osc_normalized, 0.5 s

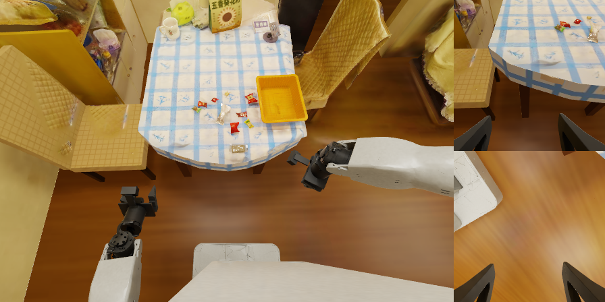R 389 -235 193, 1 1 -100, 87 -49 1, 60. L 348 344 188, 89 0 -47, 0 -100 0, 61. Base. Head 0 66. Camera 161 59 959, 40 0 -92, 0 -100 0

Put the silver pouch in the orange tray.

[0.000, 0.000, 0.000, 0.000, 0.000, 0.000, -0.35, 0.000, 0.000, 0.000, 0.000, 0.000, 0.000, -0.36, 0.133, 0.077, 0.000, 0.000, 0.000]
